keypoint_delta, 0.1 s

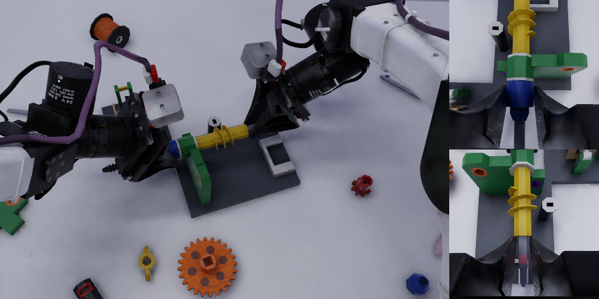R 75 613 370, -81 51 -29, -33 1 94, 16. L -53 618 325, 82 50 29, 34 -1 -94, 30. Camera 706, 5 88 47, 100 -5 0

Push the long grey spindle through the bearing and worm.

R535479508500501498498501507 L500500500490500528510500472
